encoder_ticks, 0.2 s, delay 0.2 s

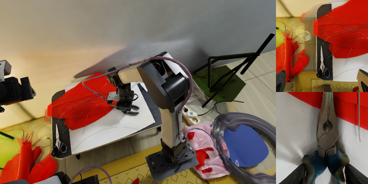R joints 21 107 64 -47 0 -39, 293 -95 23, 0 0 -100, 87 -49 0, 49. L joints 14 74 90 -79 7 11, 275 258 301, 48 -1 -88, 2 -100 2, 90. Camera -110 -15 693, 57 -20 -80, -33 -94 1
2288,3262,2773,1510,2048,1601,49,2202,2893,3077,1154,2125,2169,90

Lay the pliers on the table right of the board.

2288,3226,2824,1421,2048,1601,40,2202,2893,3077,1154,2125,2169,90
